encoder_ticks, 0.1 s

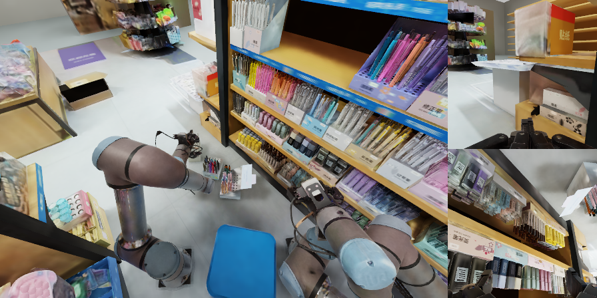R joints 127 -164 136 -113 -128 24, 150 -230 423, 86 -12 -50, 11 99 -5, 88. L joints 63 -66 131 -233 -74 177, 640 213 252, 96 -18 -21, -18 -98 0, 0. Camera -129 68 966, 65 -4 -76, -9 -100 -3
3494,184,3596,765,593,2327,88,2763,1301,3533,-602,1206,4067,0

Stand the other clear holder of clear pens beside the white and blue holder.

3494,184,3596,765,593,2327,88,2761,1299,3538,-603,1210,4065,40
